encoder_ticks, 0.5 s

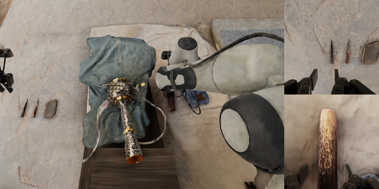R joints 6 34 8 -117 -2 154 11, 594 -317 21, 6 7 -100, 6 -100 -7, 74. L joints 8 20 -11 -112 5 109 -5, 502 468 150, -38 4 -93, -1 -100 -3, 37. Camera 165 -211 872, 39 4 -92, 1 -100 -4
2112,2432,2141,715,2023,3803,2168,74,2139,2275,1927,771,2104,3286,1993,37

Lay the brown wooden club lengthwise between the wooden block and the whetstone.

2129,2434,2125,715,2012,3807,2190,74,2152,2266,1919,756,2079,3288,2003,37
